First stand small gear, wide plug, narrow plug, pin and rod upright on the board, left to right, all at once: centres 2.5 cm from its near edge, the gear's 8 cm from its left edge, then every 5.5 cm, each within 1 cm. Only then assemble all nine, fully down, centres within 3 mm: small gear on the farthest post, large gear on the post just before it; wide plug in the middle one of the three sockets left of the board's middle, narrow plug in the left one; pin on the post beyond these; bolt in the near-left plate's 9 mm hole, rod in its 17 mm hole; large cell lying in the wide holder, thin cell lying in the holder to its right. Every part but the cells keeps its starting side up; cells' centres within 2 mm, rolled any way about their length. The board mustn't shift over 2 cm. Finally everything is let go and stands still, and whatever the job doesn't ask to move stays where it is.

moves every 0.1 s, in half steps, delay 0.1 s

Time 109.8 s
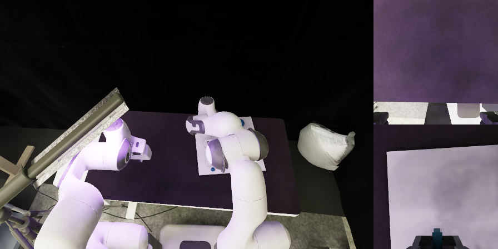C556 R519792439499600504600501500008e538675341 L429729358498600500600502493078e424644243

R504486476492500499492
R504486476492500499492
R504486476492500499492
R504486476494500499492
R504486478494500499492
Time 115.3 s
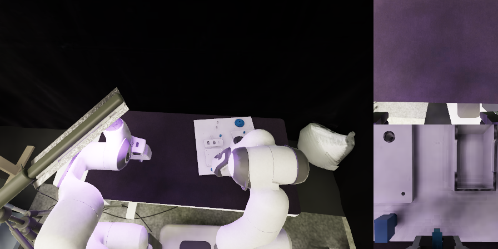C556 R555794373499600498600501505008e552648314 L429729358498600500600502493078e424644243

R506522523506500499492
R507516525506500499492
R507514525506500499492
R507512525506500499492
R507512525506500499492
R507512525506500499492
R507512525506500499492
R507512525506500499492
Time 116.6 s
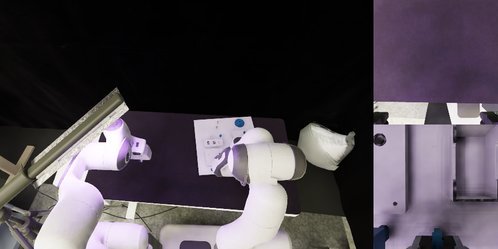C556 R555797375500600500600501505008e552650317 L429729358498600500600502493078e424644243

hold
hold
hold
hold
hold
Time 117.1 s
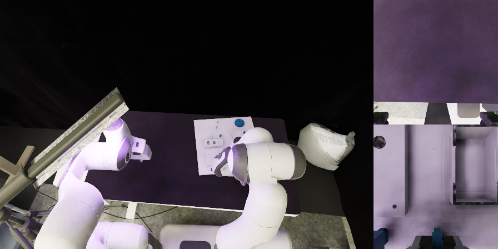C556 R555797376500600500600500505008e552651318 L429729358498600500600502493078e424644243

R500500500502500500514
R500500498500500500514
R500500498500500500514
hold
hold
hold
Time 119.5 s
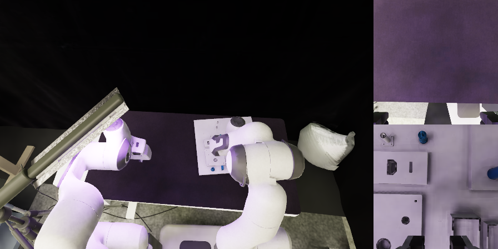C556 R552785401499600504600501507022e551651319 L429729358498600500600502493078e424644243

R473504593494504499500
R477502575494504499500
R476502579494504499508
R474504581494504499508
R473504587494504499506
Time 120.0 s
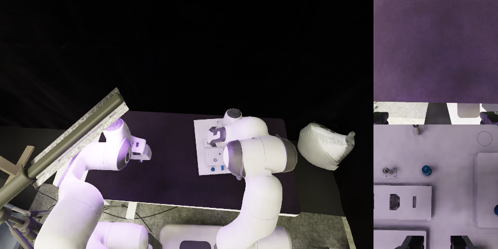C556 R549785414499600503600501507029e550657326 L429729358498600500600502493078e424644243

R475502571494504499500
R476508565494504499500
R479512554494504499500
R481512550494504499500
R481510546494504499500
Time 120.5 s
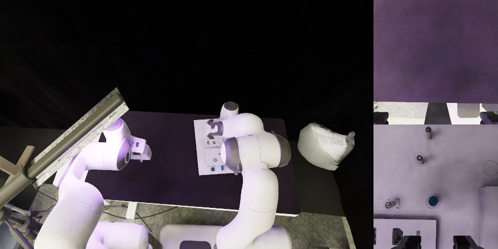C556 R547786424499600503600501507029e549662332 L429729358498600500600502493078e424644243

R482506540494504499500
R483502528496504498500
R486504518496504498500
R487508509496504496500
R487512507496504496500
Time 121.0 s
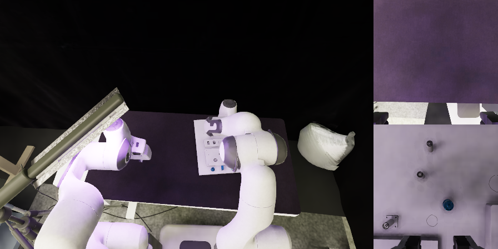C556 R546789430498600503600501507029e549666335 L429729358498600500600502493078e424644243

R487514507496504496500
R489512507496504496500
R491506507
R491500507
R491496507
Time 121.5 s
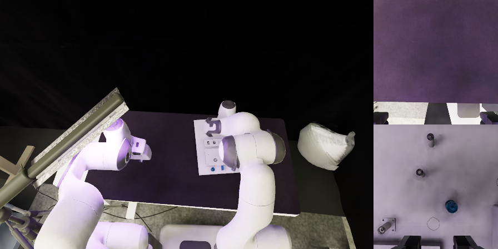C556 R546792430498600501600501507029e549668337 L429729358498600500600502493078e424644243

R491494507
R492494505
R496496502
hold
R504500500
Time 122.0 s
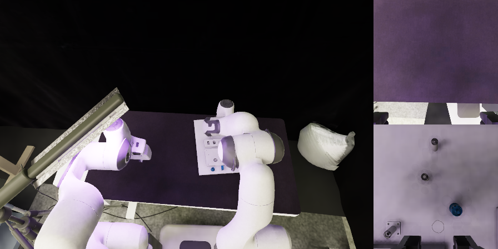C556 R544791431500600501600500505029e548668337 L429729358498600500600502493078e424644243

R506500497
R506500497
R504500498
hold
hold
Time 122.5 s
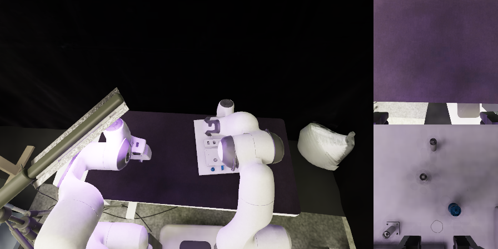C556 R545791431500600501600500505029e548669337 L429729358498600500600502493078e424644243

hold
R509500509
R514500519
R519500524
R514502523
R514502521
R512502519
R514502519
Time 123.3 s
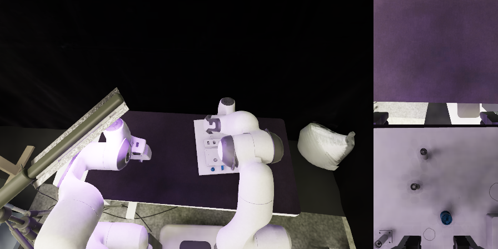C556 R547791434501600501600499504029e548670338 L429729358498600500600502493078e424644243

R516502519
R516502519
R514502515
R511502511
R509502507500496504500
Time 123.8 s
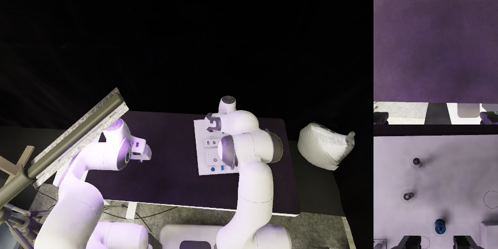C556 R548791436501600500600499503029e549672339 L429729358498600500600502493078e424644243

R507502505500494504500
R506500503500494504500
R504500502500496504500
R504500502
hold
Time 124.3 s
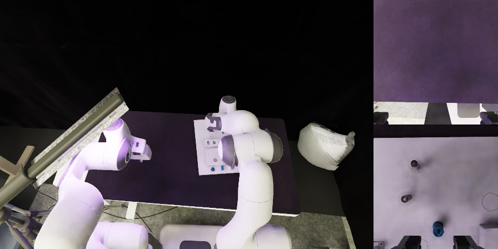C556 R549791437501600501600499504029e549672340 L429729358498600500600502493078e424644243

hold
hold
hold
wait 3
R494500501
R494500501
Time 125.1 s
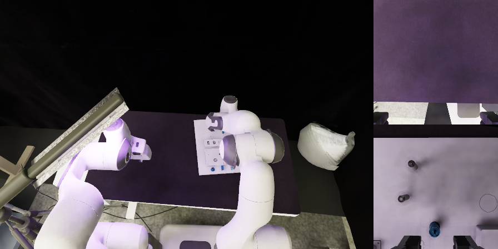C556 R550791437500600501600500505029e550672340 L429729358498600500600502493078e424644243

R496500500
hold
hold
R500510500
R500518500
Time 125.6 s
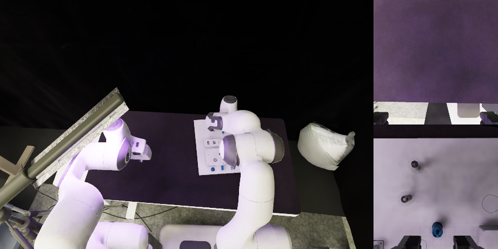C556 R549791437500600501600500505029e550673340 L429729358498600500600502493078e424644243

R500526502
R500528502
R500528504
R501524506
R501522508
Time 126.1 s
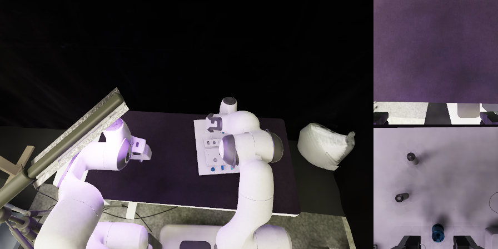C556 R549795436499600499600501505029e550674341 L429729358498600500600502493078e424644243

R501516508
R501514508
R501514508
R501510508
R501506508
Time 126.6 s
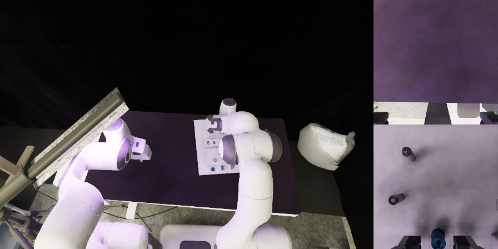C556 R549798436499600498600501505029e550676342 L429729358498600500600502493078e424644243

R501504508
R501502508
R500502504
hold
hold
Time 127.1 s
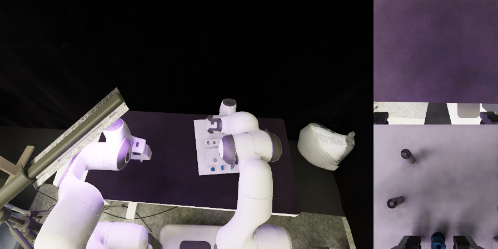C556 R549798437499600499600501505029e550677343 L429729358498600500600502493078e424644243

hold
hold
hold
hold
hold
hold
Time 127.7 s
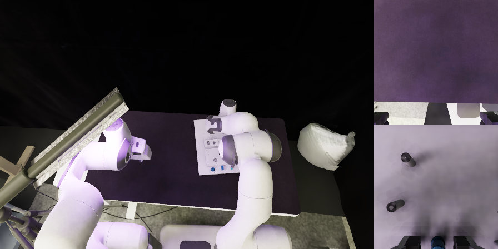C556 R549799437499600501600501505029e550677343 L429729358498600500600502493078e424644243

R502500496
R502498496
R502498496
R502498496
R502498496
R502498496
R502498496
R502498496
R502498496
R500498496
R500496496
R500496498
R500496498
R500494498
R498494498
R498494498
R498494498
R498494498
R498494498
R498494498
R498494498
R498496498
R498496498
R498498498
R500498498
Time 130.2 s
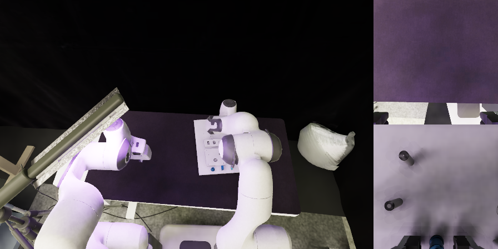C556 R549799437499600501600501505029e550677343 L429729358498600500600502493078e424644243

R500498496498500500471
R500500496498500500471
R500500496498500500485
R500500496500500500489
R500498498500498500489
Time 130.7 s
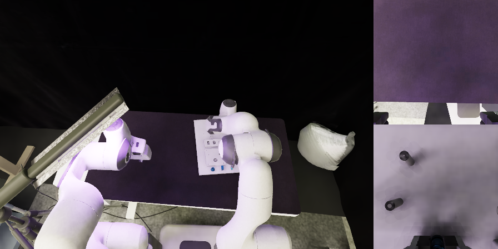C556 R549799437499600501600501505011e550677343 L429729358498600500600502493078e424644243

R500498498500498500489
R500488498
R500478498
R500460496
R500446496
R499454494
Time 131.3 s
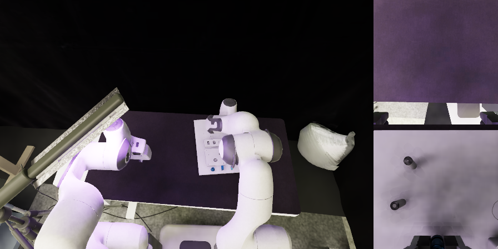C556 R549795438499600503600500506011e550675342 L429729358498600500600502493078e424644243

R499468490
R499486486492500499490
R499496486492500499490
R499500488492500499490
R501500490494500499490
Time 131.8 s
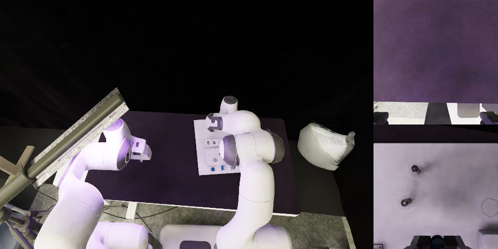C556 R549791438499600503600500506011e550672340 L429729358498600500600502493078e424644243

R501500492494500499490
R501498494494500499490
R501498494494500499490
R501498494494500499490
R501498494494500499490
R501498494494500499490
R502498496
hold
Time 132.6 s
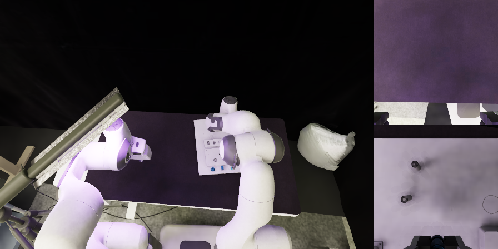C556 R549791437499600502600500506011e550672340 L429729358498600500600502493078e424644243

hold
R500498504
R500500504
R500500504
R500502504
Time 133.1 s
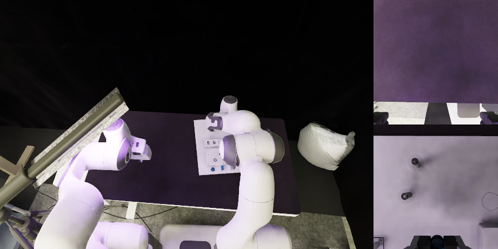C556 R549791436500600500600500506011e550671339 L429729358498600500600502493078e424644243

R500502504
R505492491
R510484477
R519482450
R526482421
R524486419
R527490409
R529494405506500501490
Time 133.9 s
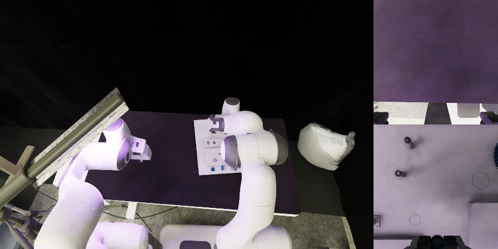C556 R552788429501600498600499505011e550666335 L429729358498600500600502493078e424644243

R532498396506500501490
R526498417506500503490
R526496417506498503490
R526494415508498503490
R527496405508498503490
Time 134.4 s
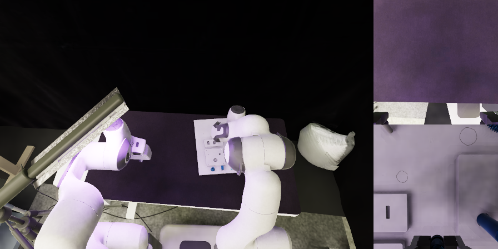C556 R557788414501600497600500505011e552659329 L429729358498600500600502493078e424644243

R520496422508500501490
R522496417508500501490
R522494415508500501490
R527496407508498501490
R522494423508498501490
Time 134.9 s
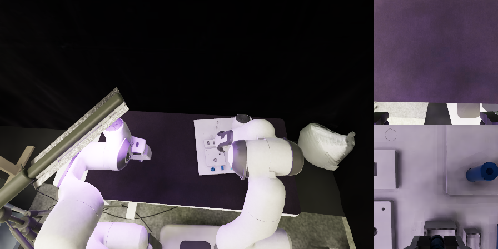C556 R562789398500600497600500505011e554653321 L429729358498600500600502493078e424644243

R524498421508498501490
R526500417508498501490
R528504415508498501490
R523504427508500501490
R518514442508500501490
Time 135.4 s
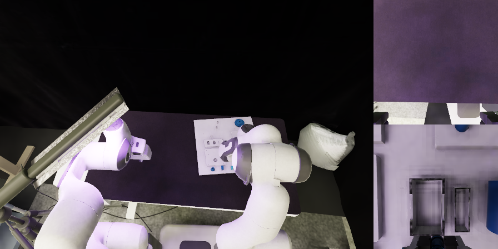C556 R567790384500600497600500505011e556650316 L429729358498600500600502493078e424644243

R514520456508500501490
R511526467508500501490
R509528473508500501490
R508528481508500501490
R507528489508498501490
